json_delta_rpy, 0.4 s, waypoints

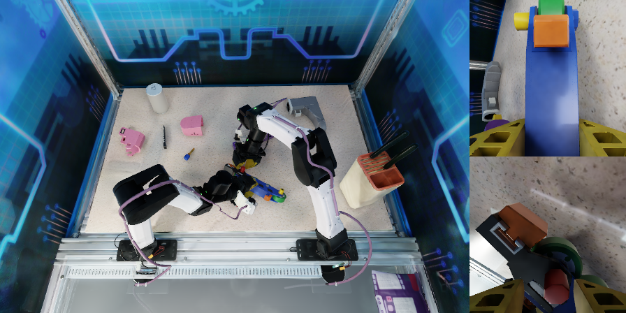R 292 -24 73, -36 34 -87, 22 -88 -43, 34. L 215 -64 49, 35 -81 -47, -46 28 -84, 33. Camera -164 -8 951, 49 1 -87, 0 -100 -2

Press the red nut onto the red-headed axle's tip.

{"right": {"position": {"x": 9.4, "y": -11.7, "z": 21.7}, "rotation": {"roll": -1.0, "pitch": 0.2, "yaw": -0.1}, "grip": 0.38}, "left": {"position": {"x": -0.2, "y": 0.0, "z": -0.2}, "rotation": {"roll": 0.1, "pitch": -0.1, "yaw": -0.1}, "grip": 0.20}}
